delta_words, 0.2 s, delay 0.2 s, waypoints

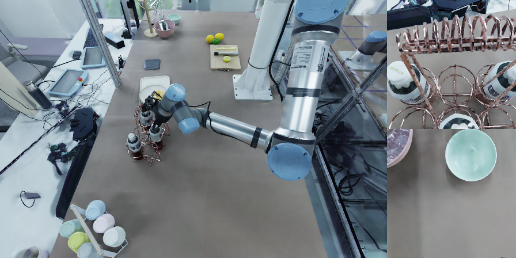R -30 789 2002, 1 100 9, 8 -9 99, 87. L -202 819 601, -45 88 13, 27 0 96, 31. Camera 1027, 0 81 58, 100 0 0

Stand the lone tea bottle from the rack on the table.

L up 20 tipaway 0 close 31
